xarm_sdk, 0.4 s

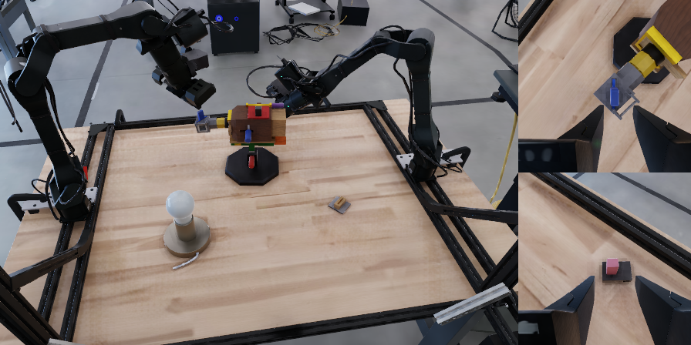R 293 -90 60, 54 45 -71, 64 -77 0, 33. L 142 140 224, 16 -30 -94, -81 -58 5, 23. Camera -659 95 726, 72 -11 -69, -15 -99 0
right.set_servo_cartesian([293.0, -90.5, 59.7, 179.8, -44.5, 39.7])
right.set_gripper_position(349)
left.set_servo_cartesian([142.0, 139.7, 223.9, 177.2, -19.3, -53.6])
left.set_gripper_position(246)

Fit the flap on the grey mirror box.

right.set_servo_cartesian([302.4, -82.9, 48.8, 180.5, -45.0, 39.7])
right.set_gripper_position(335)
left.set_servo_cartesian([142.2, 139.7, 224.0, 177.2, -19.3, -53.5])
left.set_gripper_position(253)
